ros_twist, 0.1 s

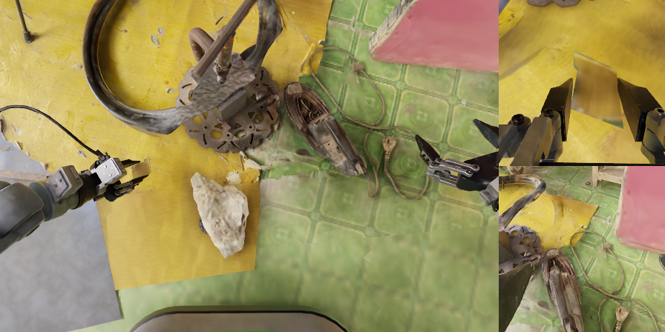R 415 -336 374, 77 21 -60, 26 -97 0, 101. L 372 239 86, 31 -50 -81, -85 -53 1, 38. Camera 298 3 909, 10 -3 -99, 0 -100 3

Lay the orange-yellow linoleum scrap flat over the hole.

right_twist: {linear: {x: 0.000, y: 0.000, z: 0.000}, angular: {x: 0.00, y: 0.00, z: 0.00}}
right_gripper: {position: 0.101}
left_twist: {linear: {x: 0.029, y: 0.138, z: -0.048}, angular: {x: 0.01, y: -0.02, z: 0.07}}
left_gripper: {position: 0.028}
